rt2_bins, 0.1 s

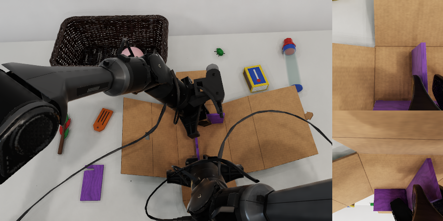R 215 -37 42, 64 2 -77, -4 100 -1, 16. L 322 -57 41, 2 -52 -86, -100 -6 1, 16. Camera 6 11 625, 50 4 -86, -1 -100 -5

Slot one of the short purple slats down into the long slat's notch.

0 128 128 128 128 128 128 215 128 128 128 128 128 128 214
